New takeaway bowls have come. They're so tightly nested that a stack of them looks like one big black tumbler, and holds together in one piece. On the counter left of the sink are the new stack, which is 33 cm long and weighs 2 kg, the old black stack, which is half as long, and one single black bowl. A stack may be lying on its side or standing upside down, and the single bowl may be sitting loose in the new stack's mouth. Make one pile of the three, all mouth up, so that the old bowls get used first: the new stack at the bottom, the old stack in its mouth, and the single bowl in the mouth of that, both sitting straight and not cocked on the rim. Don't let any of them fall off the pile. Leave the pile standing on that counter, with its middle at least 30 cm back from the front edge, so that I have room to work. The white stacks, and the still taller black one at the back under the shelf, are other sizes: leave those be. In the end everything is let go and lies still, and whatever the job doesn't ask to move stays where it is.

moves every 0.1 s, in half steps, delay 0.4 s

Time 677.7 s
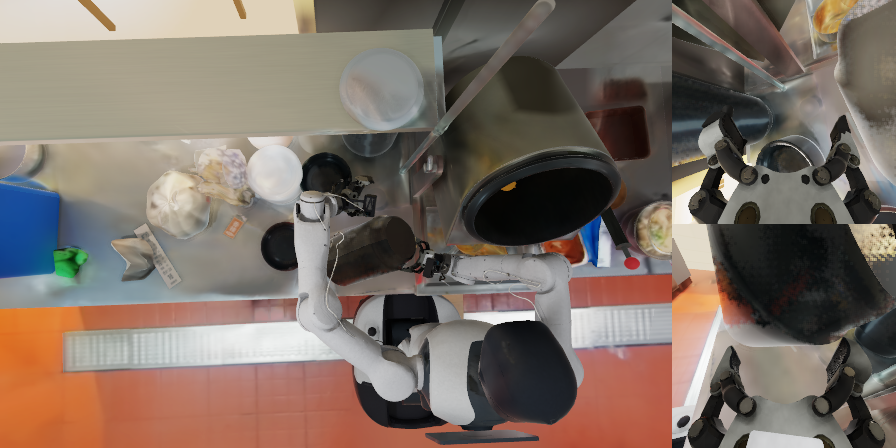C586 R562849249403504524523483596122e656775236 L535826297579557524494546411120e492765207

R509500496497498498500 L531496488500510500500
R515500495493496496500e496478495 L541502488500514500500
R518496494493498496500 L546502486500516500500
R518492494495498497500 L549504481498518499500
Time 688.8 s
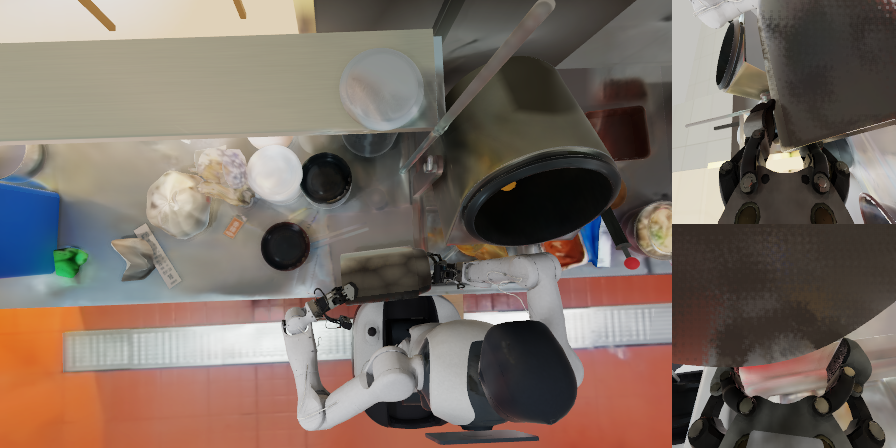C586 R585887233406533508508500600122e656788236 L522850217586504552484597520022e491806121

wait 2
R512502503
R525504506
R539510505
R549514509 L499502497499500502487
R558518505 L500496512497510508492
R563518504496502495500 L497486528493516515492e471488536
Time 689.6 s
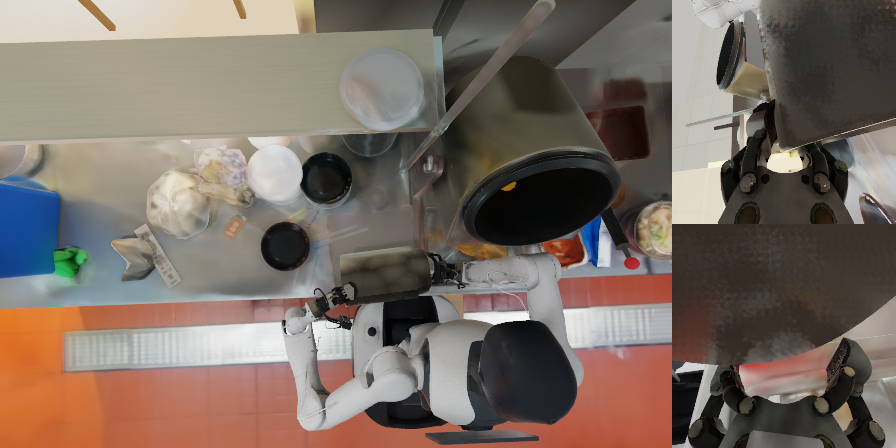C586 R586887233406532507508499600122e656788236 L522849217586503552484597520016e491806121

R564510502496502495500 L496476540494520517491
R562502503496502495500e548490502 L494472543497520517490
R553494495497502493500e551482501 L493468552493522512490
R545488492 L492464563490522508489
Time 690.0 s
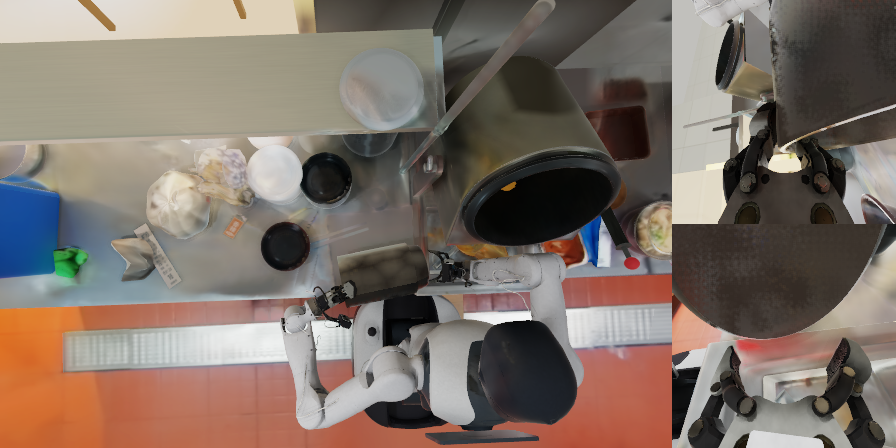C586 R593886235405531507507499600122e660788237 L521848219587506549483597519010e489805124

R533492488 L495468553494518506490e456442590
R533492485 L492466554494516510490e463426590
R533490481 L489466559488516516492
R529492483e537488497 L489470552492512514492
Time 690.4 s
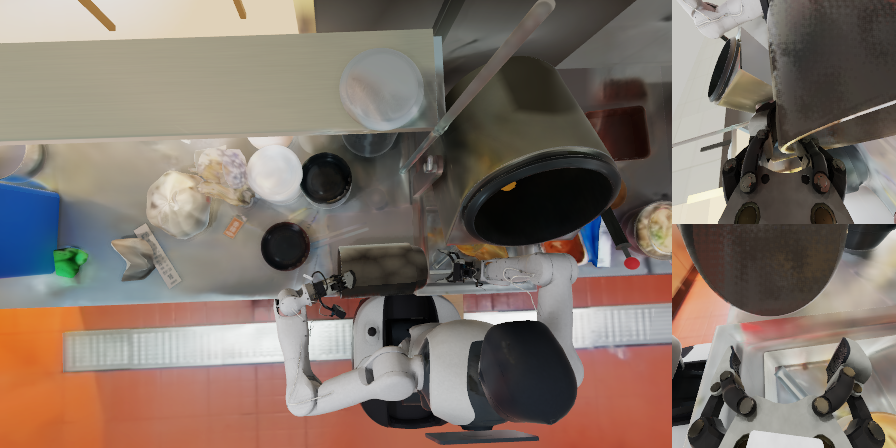C586 R603884235405531508508499600122e668786237 L521844228592517534476596516011e481799136

R530492481e544488494 L483466551495510520492
R534488483 L478460555496512526492
R530492486 L479462548500510523492
R520502491 L473460540504508524492
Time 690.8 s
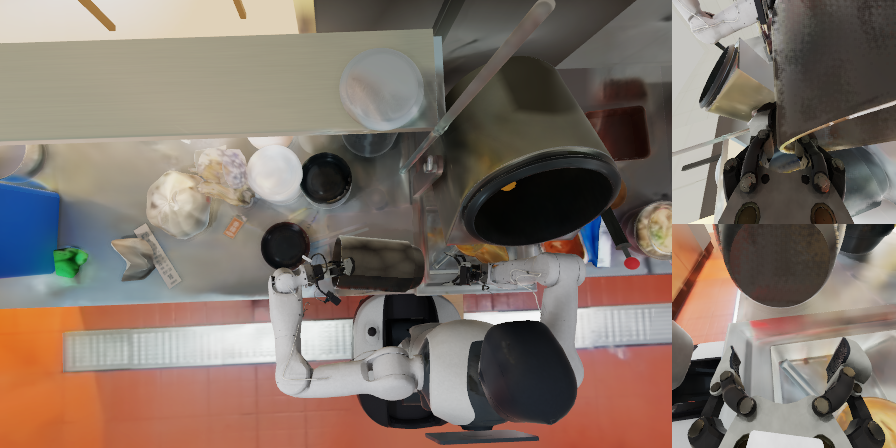C586 R607880232405532507507499600122e671782237 L519838238594526522471595512009e474785155

R510508495e518502497 L463450533507508530492
R509512494e521506497 L472456530510504522491
R508510498 L472456518512496522489
R509510496 L469458509512492526490
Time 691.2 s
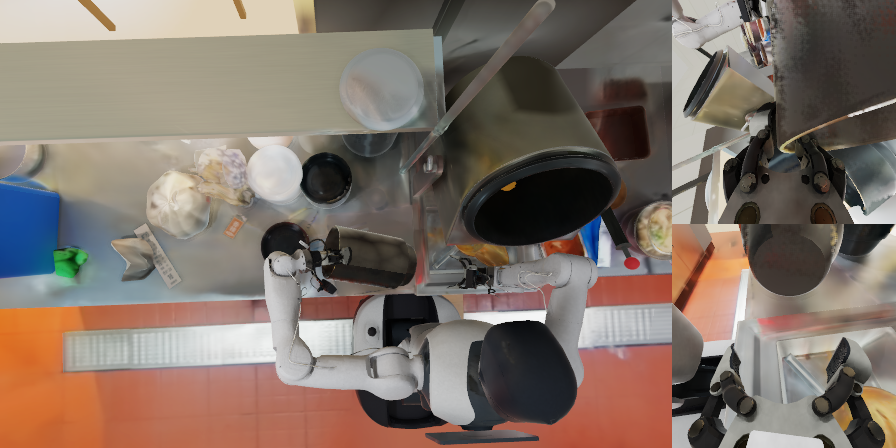C586 R611877230405531508508499600122e677779236 L516832247590541513457590511010e474772168

R508512495 L478458510514496518488e494548461
R505508496 L486460508513492513486
R505506496 L484466499510486514486
R504504498 L486464500513486513486e504560467
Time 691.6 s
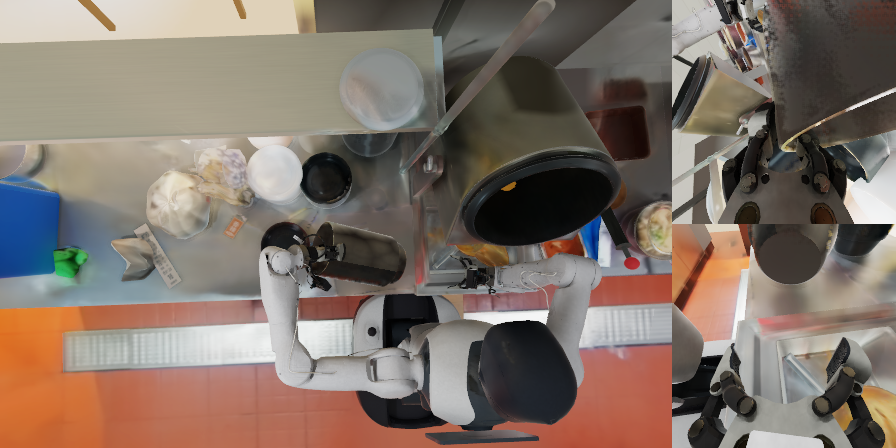C586 R612877230405532508508499600122e679778236 L509826249580558513440579513014e474772166

L489470503511490509490
L491478499507492507490
L493482496506490506490
Re511504497 L493482496505490508490
